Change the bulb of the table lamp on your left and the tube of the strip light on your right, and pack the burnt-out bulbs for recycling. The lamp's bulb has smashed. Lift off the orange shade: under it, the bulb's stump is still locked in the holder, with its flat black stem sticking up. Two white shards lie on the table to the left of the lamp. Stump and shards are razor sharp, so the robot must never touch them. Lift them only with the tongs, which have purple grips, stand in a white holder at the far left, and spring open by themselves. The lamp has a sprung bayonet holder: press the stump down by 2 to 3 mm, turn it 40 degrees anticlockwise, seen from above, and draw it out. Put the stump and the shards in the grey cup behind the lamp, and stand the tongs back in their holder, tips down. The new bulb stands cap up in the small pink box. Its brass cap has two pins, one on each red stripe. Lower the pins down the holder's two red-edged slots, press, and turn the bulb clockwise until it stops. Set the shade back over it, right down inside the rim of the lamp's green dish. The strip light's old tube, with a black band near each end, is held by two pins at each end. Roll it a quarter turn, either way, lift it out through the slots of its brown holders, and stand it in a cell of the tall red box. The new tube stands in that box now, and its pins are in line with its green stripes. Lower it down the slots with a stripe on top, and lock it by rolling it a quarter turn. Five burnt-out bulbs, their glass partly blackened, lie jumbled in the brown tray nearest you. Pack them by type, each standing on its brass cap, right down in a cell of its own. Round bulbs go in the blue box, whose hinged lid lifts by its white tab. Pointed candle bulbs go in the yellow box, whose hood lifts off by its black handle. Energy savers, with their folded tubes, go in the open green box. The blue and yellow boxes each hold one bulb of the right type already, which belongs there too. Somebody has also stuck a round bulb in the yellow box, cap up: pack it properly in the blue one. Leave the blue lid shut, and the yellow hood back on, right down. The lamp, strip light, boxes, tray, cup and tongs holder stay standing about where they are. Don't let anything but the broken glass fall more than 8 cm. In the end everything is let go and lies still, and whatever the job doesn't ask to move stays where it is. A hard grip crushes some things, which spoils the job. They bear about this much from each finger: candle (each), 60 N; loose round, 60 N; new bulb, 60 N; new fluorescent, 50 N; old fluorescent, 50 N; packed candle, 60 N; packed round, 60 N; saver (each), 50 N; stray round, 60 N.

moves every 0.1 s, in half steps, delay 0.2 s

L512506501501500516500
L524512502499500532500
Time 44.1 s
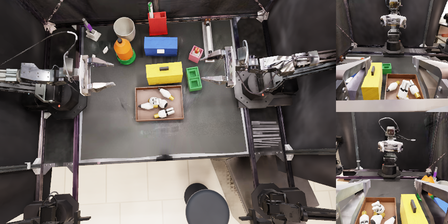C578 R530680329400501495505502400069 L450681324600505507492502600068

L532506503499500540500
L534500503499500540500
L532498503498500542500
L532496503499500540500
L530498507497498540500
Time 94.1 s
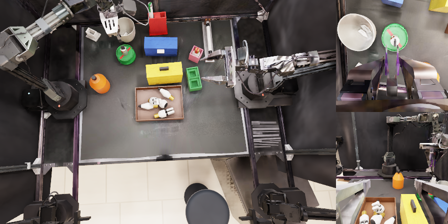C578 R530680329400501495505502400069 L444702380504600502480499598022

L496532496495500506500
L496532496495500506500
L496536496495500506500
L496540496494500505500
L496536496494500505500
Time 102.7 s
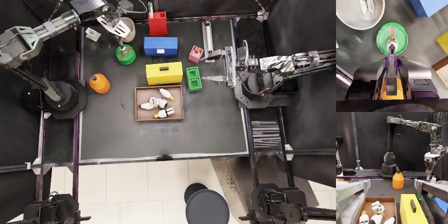C578 R530680329400501495505502400069 L444714379500600499420501560012

L502468502
L502470502
L504470502503500494490
L504470502
L504476502
L502486504
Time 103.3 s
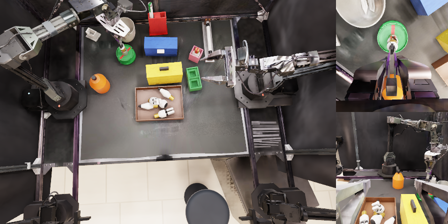C578 R530680329400501495505502400069 L444712378500600499420501560012

L500494502
hold
hold
hold
hold
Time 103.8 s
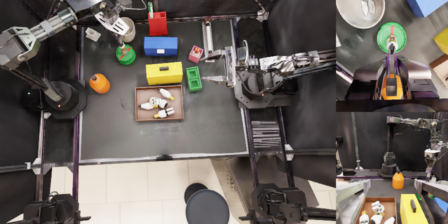C578 R530680329400501495505502400069 L444710378502600500420502560012

hold
L501486510500500502490
L500470518498500504490
L500454544
L498448564
L497466580
L499486584
L500500570
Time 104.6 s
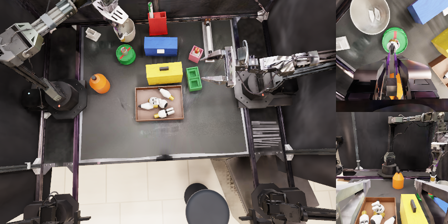C578 R530680329400501495505502400069 L445698388502600500420502560012

L500512570
L504520575
L501522556
L497536540
L497548530
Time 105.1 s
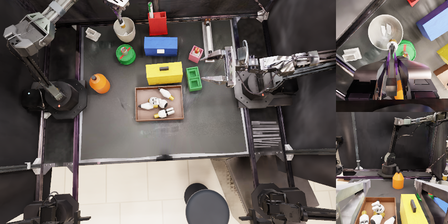C578 R530680329400501495505502400069 L445699403501600500420501560012

L498566518
L495576508
L494562499
L494558497496500504490
L494558497494500503490
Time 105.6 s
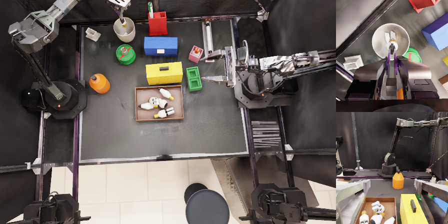C578 R530680329400501495505502400069 L445708407502600500420501560012

L494560497494500503490
L492556497494498503490
L492548497496498504490
L494542497
L494538499498500502490
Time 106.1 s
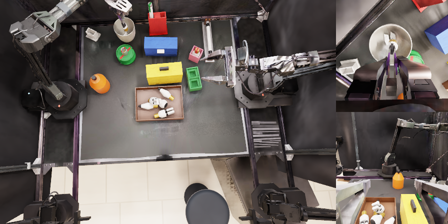C578 R530680329400501495505502400069 L445715407502600499420502560012

L496536500
L496536500500498502490
L494536499
L494532497
L494526497
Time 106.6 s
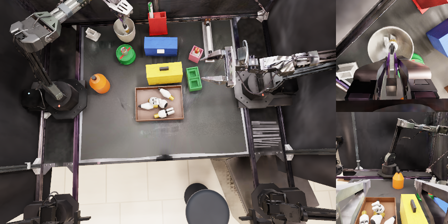C578 R530680329400501495505502400069 L445719408503600501420502560012

L494522495
L494522495
L494520495
L494520495
L494514495
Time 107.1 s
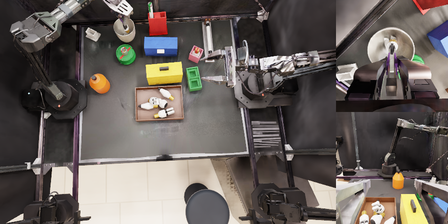C578 R530680329400501495505502400069 L445720408503600501420502560012

L496508498
L498506500
hold
hold
hold
